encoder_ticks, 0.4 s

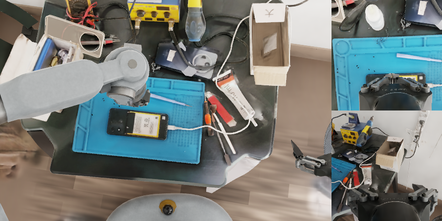R joints -122 72 71 135 19 -33 -37, 295 -350 170, 77 20 -61, 26 -97 2, 102. L joints -9 -56 75 -96 -155 29 -67, 410 83 44, 0 0 -100, -17 -99 0, 3. Camera 149 6 1152, 21 -1 -98, -3 -100 0
664,2863,2856,3580,2269,1673,1631,102,1941,1411,2904,958,282,2378,1288,3

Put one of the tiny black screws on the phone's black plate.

664,2863,2856,3580,2269,1673,1631,102,1954,1351,2904,915,271,2313,1257,1
